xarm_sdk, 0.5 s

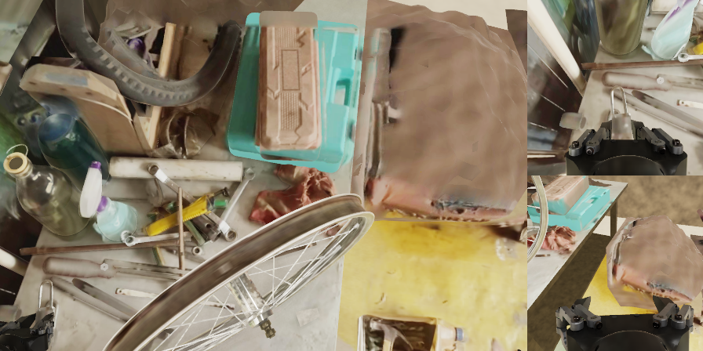R 297 -343 133, 77 19 -61, 26 -97 3, 90. L 280 375 62, 47 12 -87, 18 -98 -4, 28. Camera 211 -10 911, 40 5 -91, 12 -99 0
right.set_servo_cartesian([297.4, -343.4, 132.6, 177.2, -52.7, 17.3])
right.set_gripper_position(850)
left.set_servo_cartesian([280.1, 374.8, 62.1, -177.6, -28.9, 9.1])
left.set_gripper_position(268)

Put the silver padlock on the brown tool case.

left.set_servo_cartesian([330.1, 308.8, 116.9, -174.7, -26.2, -5.7])
left.set_gripper_position(0)
